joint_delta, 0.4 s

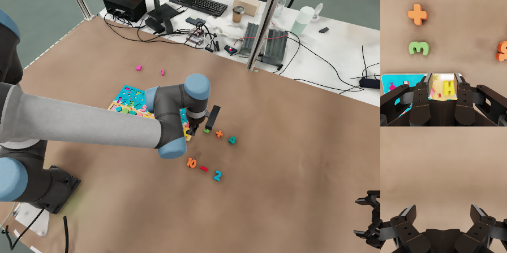R joints -190 -103 130 -118 -90 79, 373 -463 159, 0 1 -100, -100 -1 0, 85. L joints -233 -62 101 -128 -90 33, 467 129 70, 0 1 -100, -100 -5 0, 34. Camera 156 -2 760, 40 20 -89, 44 -90 0

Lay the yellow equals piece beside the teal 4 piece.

R500500500500500500501 L511466574456500504500
